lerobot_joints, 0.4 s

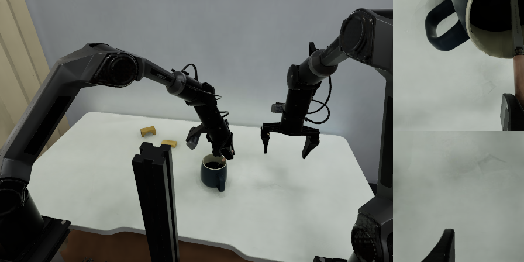R joints 10 119 -72 1 50 11, 357 -228 166, -4 -1 -100, -5 -100 1, 99. L joints -38 138 -98 -24 39 -107, 360 -73 128, 5 -41 -91, 99 -7 9, 11. Camera -228 -75 622, 81 14 -57, 17 -98 0
{"right_j1.pos": 10.2, "right_j2.pos": 119.5, "right_j3.pos": -72.3, "right_j4.pos": 1.0, "right_j5.pos": 50.0, "right_j6.pos": 11.5, "right_grip.pos": 99, "left_j1.pos": -37.6, "left_j2.pos": 137.8, "left_j3.pos": -98.1, "left_j4.pos": -23.8, "left_j5.pos": 38.6, "left_j6.pos": -107.1, "left_grip.pos": 11}

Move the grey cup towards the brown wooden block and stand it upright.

{"right_j1.pos": 10.2, "right_j2.pos": 119.5, "right_j3.pos": -72.3, "right_j4.pos": 1.0, "right_j5.pos": 50.0, "right_j6.pos": 11.5, "right_grip.pos": 100, "left_j1.pos": -37.5, "left_j2.pos": 137.7, "left_j3.pos": -98.0, "left_j4.pos": -24.0, "left_j5.pos": 38.7, "left_j6.pos": -106.9, "left_grip.pos": 40}
